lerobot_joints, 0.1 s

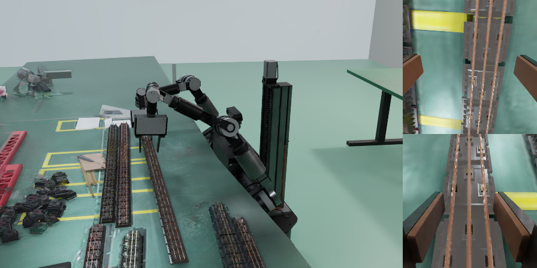R joints 57 94 105 64 49 74 -86, 537 -16 39, 0 79 -61, 100 0 0, 39. L joints 124 -99 -79 -27 -20 -114 -98, 552 242 77, 9 -9 -99, -100 -4 -9, 73. Torso joints 0. Base. Camera 717 2123 835, -20 -92 -34, -98 21 0
{"right_j1.pos": 57.0, "right_j2.pos": 94.2, "right_j3.pos": 104.5, "right_j4.pos": 63.9, "right_j5.pos": 48.5, "right_j6.pos": 73.8, "right_j7.pos": -86.3, "right_grip.pos": 53, "left_j1.pos": 123.8, "left_j2.pos": -98.6, "left_j3.pos": -79.4, "left_j4.pos": -27.4, "left_j5.pos": -20.2, "left_j6.pos": -113.8, "left_j7.pos": -97.5, "left_grip.pos": 99, "t1.pos": 0.2, "forward.pos": 0.0, "left.pos": 0.0, "turn_left.pos": 0.0}

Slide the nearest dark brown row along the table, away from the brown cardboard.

{"right_j1.pos": 56.6, "right_j2.pos": 95.3, "right_j3.pos": 104.9, "right_j4.pos": 62.7, "right_j5.pos": 49.0, "right_j6.pos": 73.5, "right_j7.pos": -85.4, "right_grip.pos": 0, "left_j1.pos": 123.1, "left_j2.pos": -99.1, "left_j3.pos": -79.2, "left_j4.pos": -28.3, "left_j5.pos": -19.3, "left_j6.pos": -114.6, "left_j7.pos": -96.2, "left_grip.pos": 100, "t1.pos": 0.2, "forward.pos": 0.0, "left.pos": 0.0, "turn_left.pos": 0.0}
